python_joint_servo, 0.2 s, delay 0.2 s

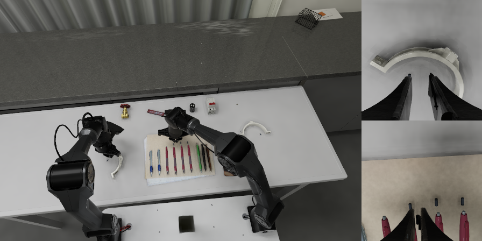R joints 43 124 -99 -2 65 48, 339 17 47, 3 3 -100, -6 -100 -3, 2. L joints 0 98 -61 -2 56 32, 292 305 58, 0 2 -100, -53 -85 -2, 18. Camera -109 9 942, 52 -2 -85, -8 -100 -2
right.servo_j([0.742, 2.170, -1.724, -0.030, 1.137, 0.843])
right.gripper.move(0.002)
left.servo_j([0.000, 1.719, -1.062, -0.034, 0.978, 0.567])
left.gripper.move(0.018)

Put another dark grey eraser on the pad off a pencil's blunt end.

right.servo_j([0.796, 2.221, -1.856, -0.037, 1.183, 0.868])
right.gripper.move(0.000)
left.servo_j([0.067, 1.723, -1.027, -0.054, 0.948, 0.693])
left.gripper.move(0.019)
